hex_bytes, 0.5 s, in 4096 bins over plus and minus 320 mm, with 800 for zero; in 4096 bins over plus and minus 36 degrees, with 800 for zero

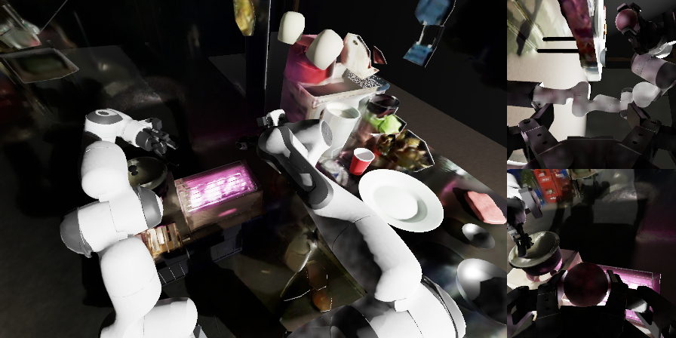R -17 527 662, -68 52 52, 69 20 70, 46. L -265 569 627, 88 20 -43, 18 -98 -9, 85. Camera 1114, 2 71 71, 100 -3 0

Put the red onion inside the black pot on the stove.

7BD6199789219665F7EC9800800800800800800003
